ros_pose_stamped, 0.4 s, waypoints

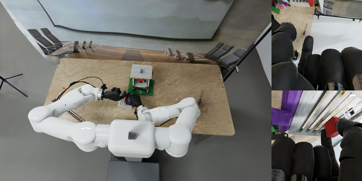R 374 79 128, 12 94 -31, -99 11 -5, 22, tips 9 -130 187, 11 -161 187, -3 -130 114, 11 -124 105, 25 -126 96. L 368 96 273, 61 -46 -65, -29 -89 35, 25, tips -15 140 200, -14 163 188, -25 138 99, -4 131 97, 12 130 94. Camera -166 -34 1308, 47 3 -88, 5 -100 -1
right_pose: {position: {x: 0.3743, y: 0.0786, z: 0.1280}, orientation: {x: -0.551, y: 0.595, z: 0.375, w: 0.450}}
right_gripper: {position: 0.0221}
right_thumb: {thumb_x: 0.0089, thumb_y: -0.1296, thumb_z: 0.1869}
right_index: {index_x: 0.0113, index_y: -0.1615, index_z: 0.1871}
right_middle: {middle_x: -0.0034, middle_y: -0.1303, middle_z: 0.1141}
right_ring: {ring_x: 0.0111, ring_y: -0.1239, ring_z: 0.1052}
right_little: {little_x: 0.0250, little_y: -0.1265, little_z: 0.0965}
left_pose: {position: {x: 0.3676, y: 0.0963, z: 0.2731}, orientation: {x: 0.904, y: -0.075, z: 0.355, w: 0.225}}
left_gripper: {position: 0.0251}
left_thumb: {thumb_x: -0.0149, thumb_y: 0.1397, thumb_z: 0.2002}
left_index: {index_x: -0.0136, index_y: 0.1625, index_z: 0.1876}
left_middle: {middle_x: -0.0247, middle_y: 0.1382, middle_z: 0.0988}
left_ring: {ring_x: -0.0038, ring_y: 0.1305, ring_z: 0.0974}
left_little: {little_x: 0.0117, little_y: 0.1296, little_z: 0.0937}

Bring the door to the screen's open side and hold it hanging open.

right_pose: {position: {x: 0.3726, y: 0.0241, z: 0.1622}, orientation: {x: -0.536, y: 0.557, z: 0.387, w: 0.503}}
right_gripper: {position: 0.0000}
right_thumb: {thumb_x: 0.0085, thumb_y: -0.1300, thumb_z: 0.1870}
right_index: {index_x: 0.0110, index_y: -0.1621, index_z: 0.1875}
right_little: {little_x: 0.0249, little_y: -0.1265, little_z: 0.0964}
left_pose: {position: {x: 0.3393, y: 0.0806, z: 0.2625}, orientation: {x: 0.882, y: -0.038, z: 0.365, w: 0.295}}
left_gripper: {position: 0.0270}
left_thumb: {thumb_x: -0.0143, thumb_y: 0.1398, thumb_z: 0.2001}
left_index: {index_x: -0.0133, index_y: 0.1619, index_z: 0.1874}
